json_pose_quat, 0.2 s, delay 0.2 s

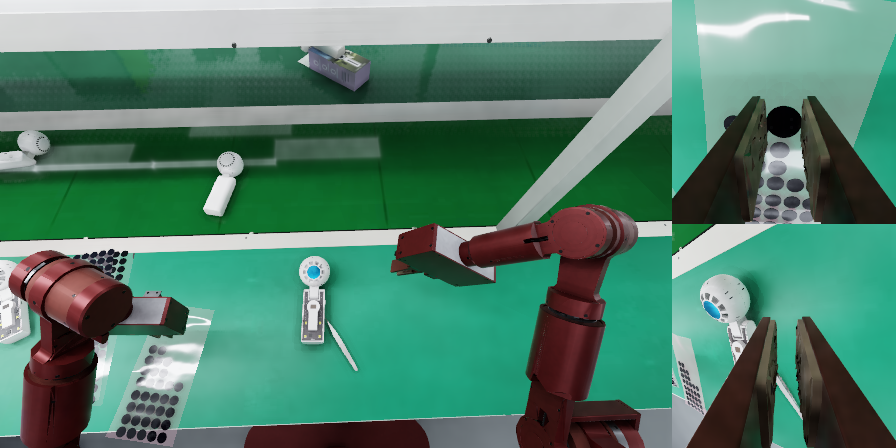R 449 -113 130, 19 53 -82, -13 -82 -56, 7. L 352 326 56, 0 0 -100, 0 -100 0, 15. Base. Head 0 60. Camera 227 5 675, 50 0 -87, 0 -100 0
{"right": {"position": [0.449, -0.113, 0.130], "rotation": [0.288, -0.951, 0.088, -0.074], "gripper": 0.007}, "left": {"position": [0.352, 0.326, 0.056], "rotation": [0.002, -1.000, -0.002, 0.001], "gripper": 0.015}, "base": [0.000, 0.000, 0.000], "head": [0.000, 1.045]}

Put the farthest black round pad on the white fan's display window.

{"left": {"position": [0.365, 0.236, 0.068], "rotation": [0.004, -1.000, -0.005, 0.002], "gripper": 0.010}, "head": [0.000, 1.042]}
